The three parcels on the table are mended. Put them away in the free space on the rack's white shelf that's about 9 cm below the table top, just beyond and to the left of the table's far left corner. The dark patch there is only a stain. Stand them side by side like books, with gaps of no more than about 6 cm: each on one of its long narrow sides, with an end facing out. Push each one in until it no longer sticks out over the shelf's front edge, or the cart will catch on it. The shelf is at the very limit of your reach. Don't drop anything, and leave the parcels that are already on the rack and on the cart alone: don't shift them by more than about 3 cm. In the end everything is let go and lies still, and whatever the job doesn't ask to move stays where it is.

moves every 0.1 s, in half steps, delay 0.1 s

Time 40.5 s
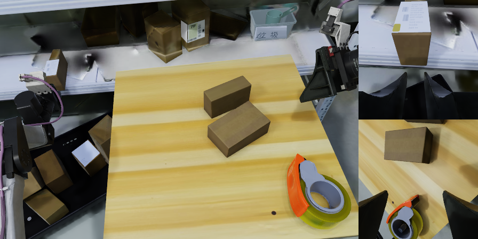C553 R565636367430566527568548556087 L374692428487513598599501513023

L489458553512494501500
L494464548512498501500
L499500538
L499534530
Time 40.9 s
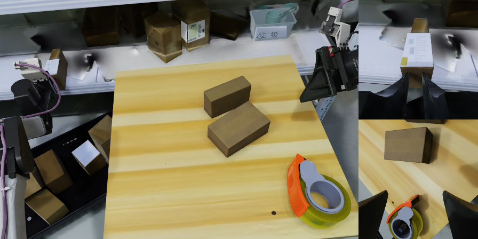C553 R565636367430566527568548556087 L372681435485506599599501515020

L497538528
L500526520
L500514520
L500510520
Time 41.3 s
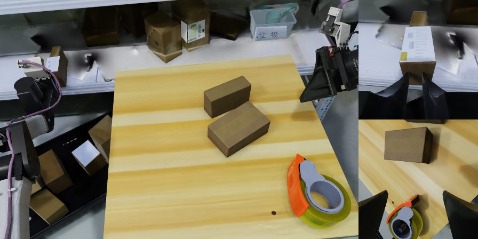C553 R565636367430566527568548556087 L372685439485508599599501515020

L500512520
L500516518
L500518518
L501520516
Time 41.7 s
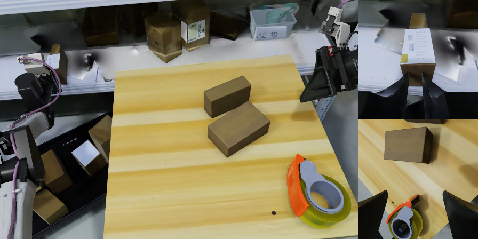C553 R565636367430566527568548556087 L371684442485508599599501515020

L501518510
L502518504
L502516502
L502516500
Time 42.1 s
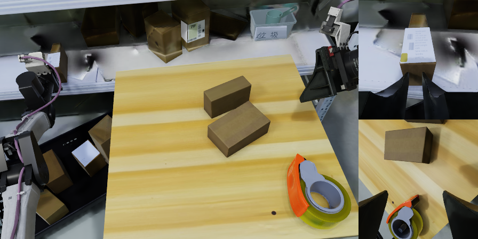C553 R565636367430566527568548556087 L371684444485507599599501515020

L502516500
L502518500
L502516500
L502512498
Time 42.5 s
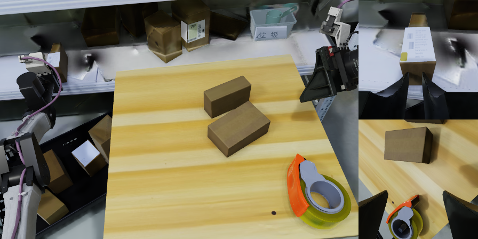C553 R565636367430566527568548556087 L371685444484507599599501516020

L500504500
hold
hold
hold
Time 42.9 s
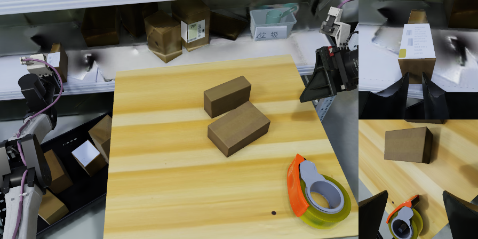C553 R565636367430566527568548556087 L371686444484507599599500516020

hold
hold
L501490472
L503478444
L501470440
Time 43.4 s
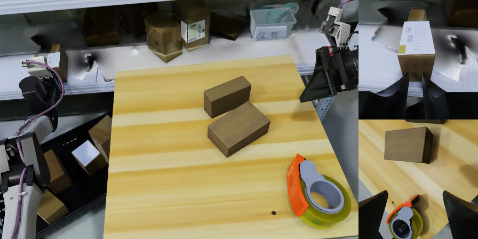C553 R565636367430566527568548556087 L373692439484510598599500516020

L510412457502508502517
L519376468506514505517
L526372480505522507527
L529380493505526507518
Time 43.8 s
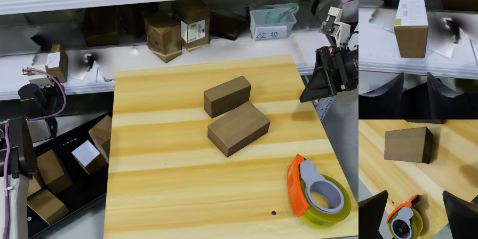C553 R565636367430566527568548556087 L376688432487514598599499513040

L538400497503530506528
L547418492499532506518
L565426490497536506524
L581420491499538508514
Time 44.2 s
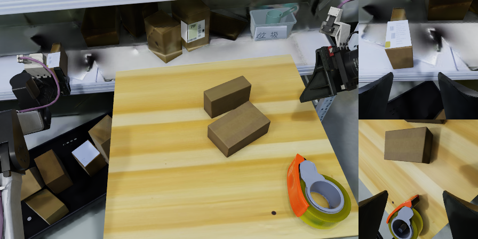C553 R565636367430566527568548556087 L381679432499515599600499502074

L585416492501536508508
L599418493503536508500
L605426489503536508500
L606436485503534506500
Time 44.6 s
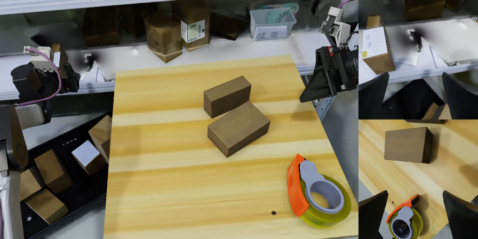C553 R565636367430566527568548556087 L393673432513518598599500487085

L580444485503528506500
L576446483503526506500
L578442479501526506500
L589438476501530506500
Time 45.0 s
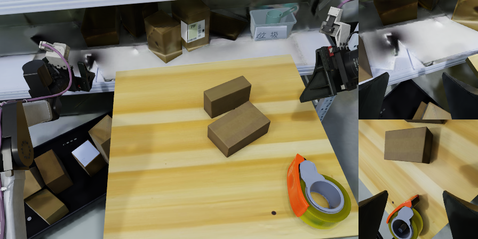C553 R565636367430566527568548556087 L407672431526521594596500474085

L578434481506526505500
L580434477508526505500
L581440471506528505500
L587442466504530504500
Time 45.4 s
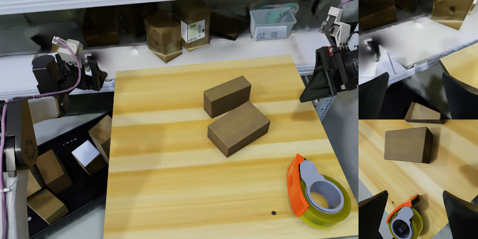C553 R565636367430566527568548556087 L419669429536522591593500463085

L573444470504526504500
L575440467506526505500
L578440463506528505500
L584440457504530504500
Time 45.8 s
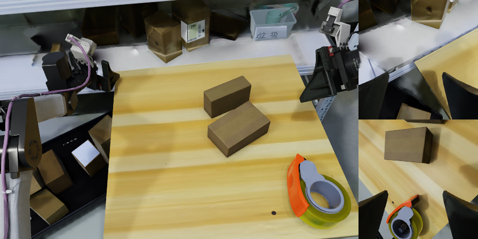C553 R565636367430566527568548556087 L430667426545524586589500454085

L572442464506526505500
L574440461506526503500
L574444455506528503500
L581444447504530502500
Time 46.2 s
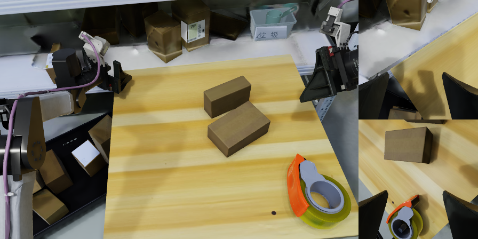C553 R565636367430566527568548556087 L442664422555526580583499444085

L568446454506526503500
L571446452508526503500
L571448448506526503500
L578452441504528502500
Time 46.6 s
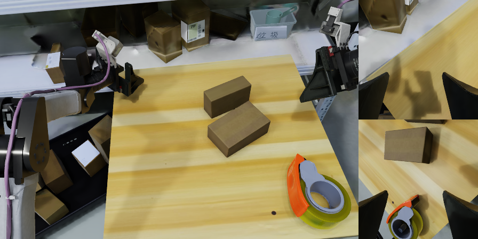C553 R565636367430566527568548556087 L452662417562527574577499436085

L565452450506524501500
L565452448508524501500
L566456442506524501500
L574456436506526501500
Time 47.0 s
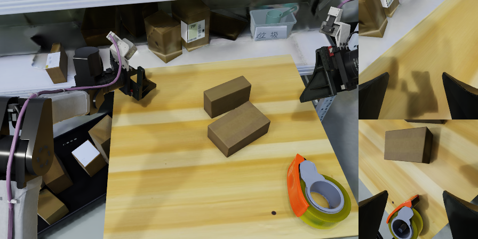C553 R565636367430566527568548556087 L464662411569528566569498428085

L563454445506522499500
L564458441506522499500
L562462437506520501500
L568464432506522501500
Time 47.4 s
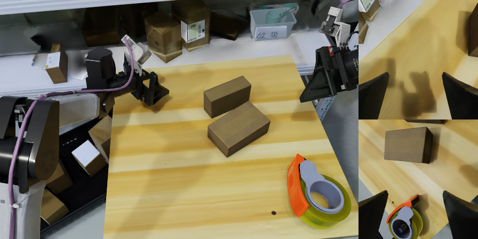C553 R565636367430566527568548556087 L475661404575529559563497422085

L557460443508520499500
L555460443508520499500
L556462439508518499500
L554464437508518499500
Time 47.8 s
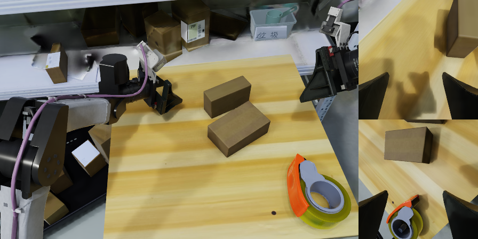C553 R565636367430566527568548556087 L485662396579530553556496418085

L552462440508518499500
L543462448508516499500
L530462455508512497500
L524462458508512497500
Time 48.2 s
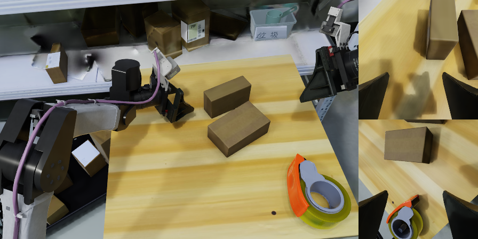C553 R565636367430566527568548556087 L493662389583531547551496414085

L520464462506510499500
L517462465506510499500
L515462467508508497500
L513464469508508497500
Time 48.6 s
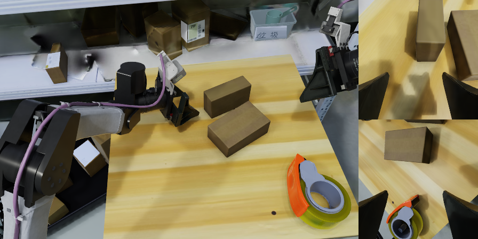C553 R565636367430566527568548556087 L496662386584531545548496413085

L511466469506508499500
L511464469506508499500
L509462473506508499500
L504464476506506499500
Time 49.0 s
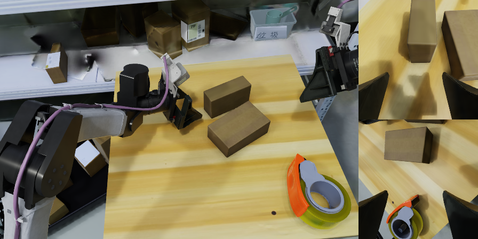C553 R565636367430566527568548556087 L498662384585531544547496412085

L500466480506506499500
L498466480506504499500
L498466482506504499500
L498466482506504499500
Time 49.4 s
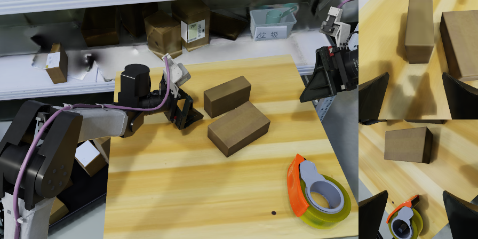C553 R565636367430566527568548556087 L499662384585531543547496412085

L501466488506504497500
L501478490506504499500
L503494492
L503502494
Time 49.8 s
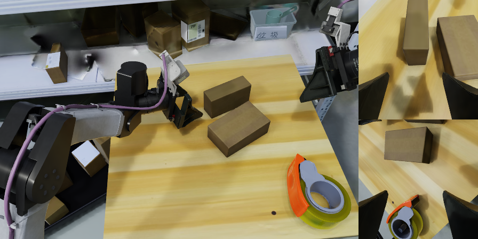C553 R565636367430566527568548556087 L498657382585529543546498411085

hold
hold
hold
hold
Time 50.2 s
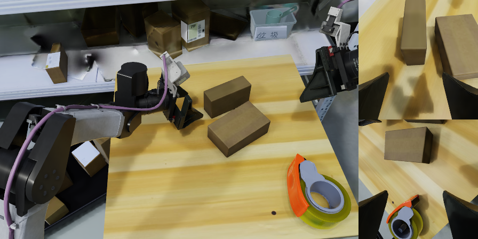C553 R565636367430566527568548556087 L499658382586529543545499411085

hold
L519512514498502500486
L540520528498502500486
L557524539500502500489
L557538537
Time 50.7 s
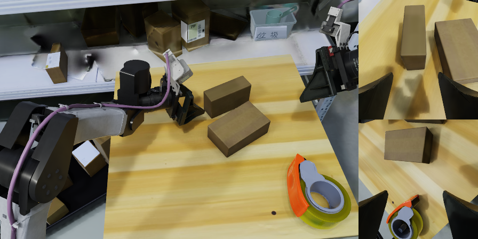C553 R565636367430566527568548556087 L504656384587526541542501409071

L543546532494498501500
L531542533492494501500
L523536532494492501500
L521532530494492501500
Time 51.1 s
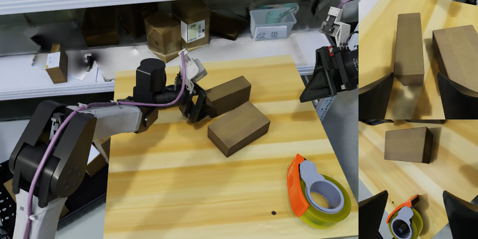C553 R565636367430566527568548556087 L510659386588526539540501408069

L520532528494492501500
L518534526492492503500
L510534523492492503500
L510534523494492501500
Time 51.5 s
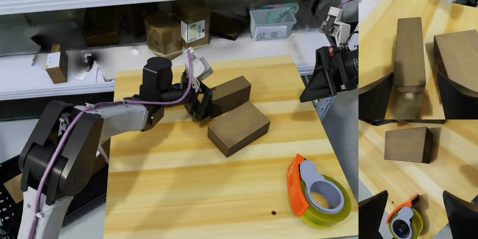C553 R565636367430566527568548556087 L513660388588526539540501409069

L512532525494492501500
L514534525494492501500
L510530521494494501500
L504530518494494503500
